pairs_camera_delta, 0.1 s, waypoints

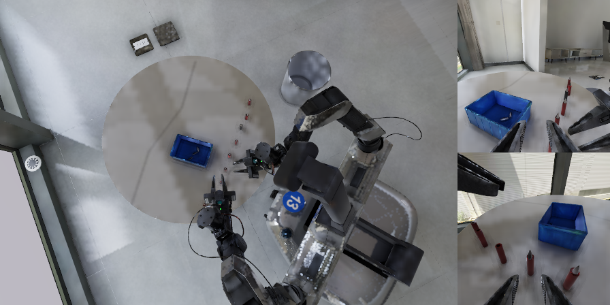R 29 56 1026, -81 19 56, -9 -98 19, 25. L -37 91 946, -9 -83 55, 99 -10 1, 23. Camera 1508, 0 -19 -98

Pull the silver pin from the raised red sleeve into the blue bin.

R: position x=-6 y=+3 z=+8 rotation rx=+0.0 ry=-0.4 rz=-0.1 grip=+1 | L: position x=+0 y=+0 z=+0 rotation rx=+0.1 ry=-0.1 rz=+0.1 grip=-1
